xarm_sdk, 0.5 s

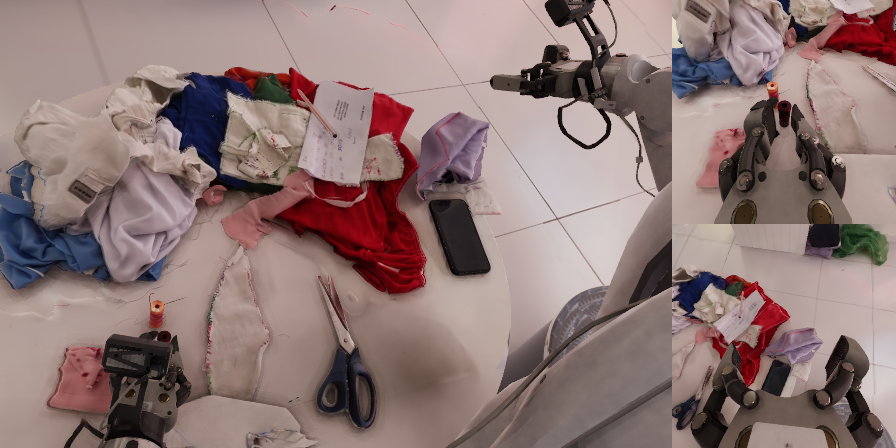R 453 -242 298, 79 13 -60, 16 -99 -1, 121. L 306 350 59, 82 -50 -29, -51 -86 3, 16. Camera 62 462 822, 36 -46 -81, -44 -85 28
right.set_servo_cartesian([452.6, -241.6, 297.6, -178.9, -53.1, 8.1])
right.set_gripper_position(850)
left.set_servo_cartesian([306.2, 349.6, 58.9, 173.7, -73.1, -24.9])
left.set_gripper_position(115)

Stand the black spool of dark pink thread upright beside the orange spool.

left.set_servo_cartesian([308.1, 348.6, 46.5, 173.7, -74.0, -25.3])
left.set_gripper_position(9)
